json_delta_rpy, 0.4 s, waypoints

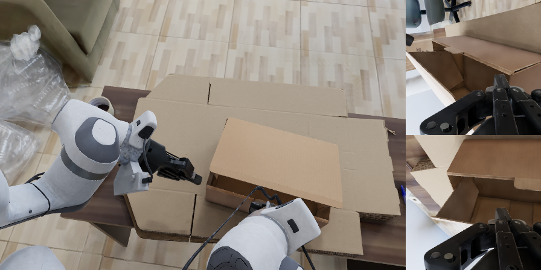R 263 -109 268, 51 -38 -78, 30 92 -25, 2. L 323 101 219, -8 -79 -60, 9 59 -80, 2. Camera 59 49 966, 46 6 -89, 14 -99 0

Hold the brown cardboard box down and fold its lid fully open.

{"right": {"position": {"x": 12.1, "y": 9.4, "z": -19.2}, "rotation": {"roll": 0.5, "pitch": 0.4, "yaw": -1.7}, "grip": 0.00}, "left": {"position": {"x": 4.4, "y": -17.6, "z": -8.6}, "rotation": {"roll": -3.5, "pitch": 1.7, "yaw": -1.8}, "grip": 0.00}}
